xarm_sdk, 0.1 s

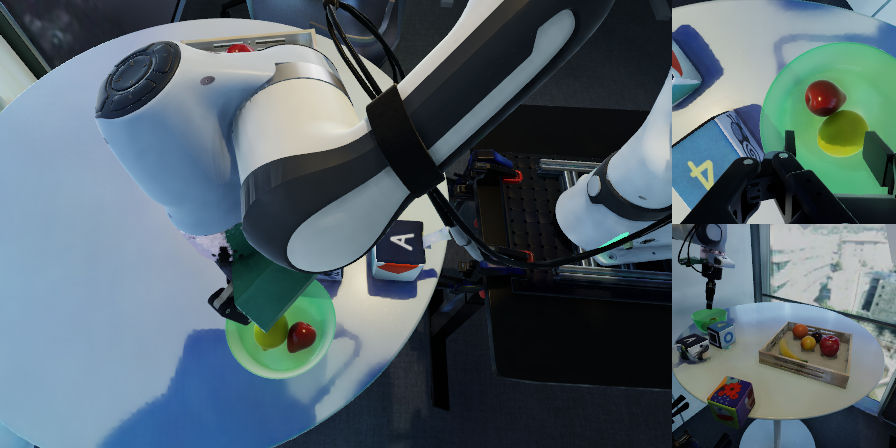R 540 243 132, -21 12 -97, 60 80 -3, 54. Camera 465 406 676, 2 -45 -89, -100 -7 1
arm.set_servo_cartesian([539.8, 242.7, 132.3, -178.4, -13.7, 142.7])
arm.set_gripper_position(525)

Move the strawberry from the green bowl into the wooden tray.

arm.set_servo_cartesian([543.4, 251.8, 126.2, -179.8, -15.8, 148.1])
arm.set_gripper_position(532)
